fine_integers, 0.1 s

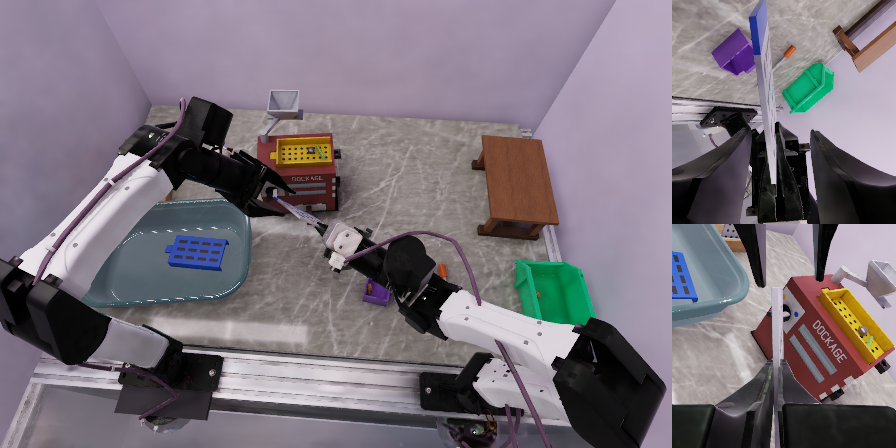R 242 13 223, 50 87 0, 75 -43 49, 4. L 283 90 248, 27 -55 -79, 72 -43 54, 40. Camera -104 -37 849, 49 3 -87, 7 -100 1
24217,1277,22344,-14163,-14041,-19195,389,28290,9035,24786,22194,11095,-131,3985

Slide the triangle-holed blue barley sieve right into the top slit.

24215,1275,22322,-14152,-14037,-19201,0,28249,8142,23118,22361,11311,-461,3996
